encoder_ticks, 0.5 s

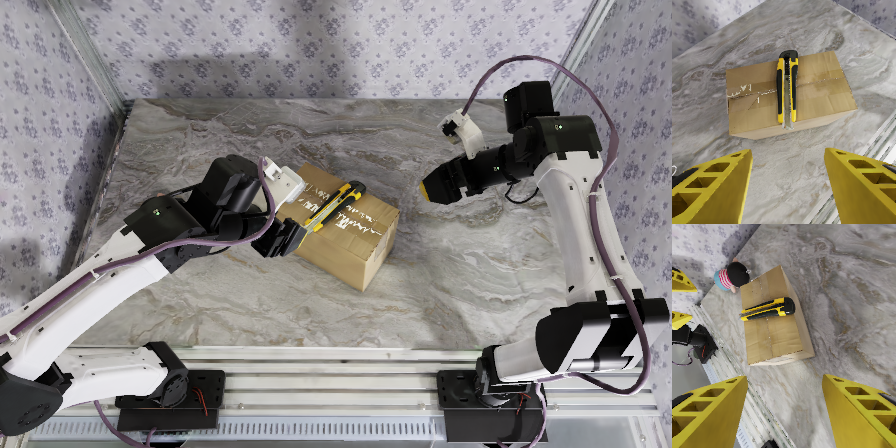R joints 3 83 90 -76 -40 -26, 288 -179 293, 25 65 -72, 66 -66 -37, 61. L joints -46 66 68 -48 -1 -1, 232 79 263, 50 -47 -73, -68 -73 1, 58. Camera -164 -9 923, 51 0 -86, 0 -100 0
2084,2988,3076,1179,1593,1747,61,1521,2804,2824,1501,2038,2037,58

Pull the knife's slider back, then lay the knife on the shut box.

done
